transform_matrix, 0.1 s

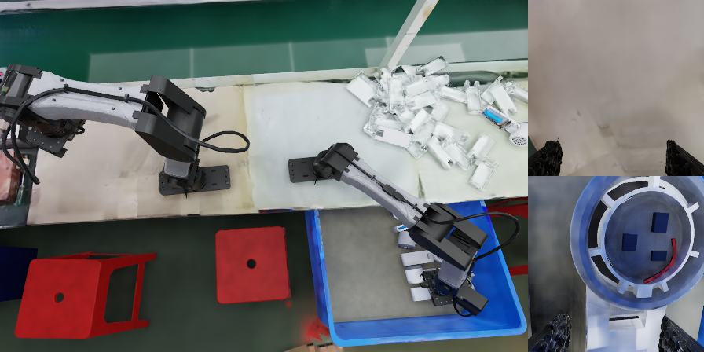R -390 -556 -240, -21 -29 -93, -97 -5 23, 55. L 84 439 197, 16 28 -94, 87 -49 0, 64. Camera -247 12 859, 27 -3 -96, -10 -100 0
right matrix: 0.114 -0.972 -0.207 -0.390 -0.956 -0.050 -0.290 -0.556 0.272 0.231 -0.934 -0.240; gripper: 0.055
left matrix: 0.460 0.873 0.162 0.084 0.825 -0.488 0.284 0.439 0.327 0.003 -0.945 0.197; gripper: 0.064

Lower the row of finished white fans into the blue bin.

right matrix: 0.121 -0.969 -0.217 -0.395 -0.950 -0.049 -0.309 -0.555 0.288 0.244 -0.926 -0.215; gripper: 0.056
left gripper: 0.065
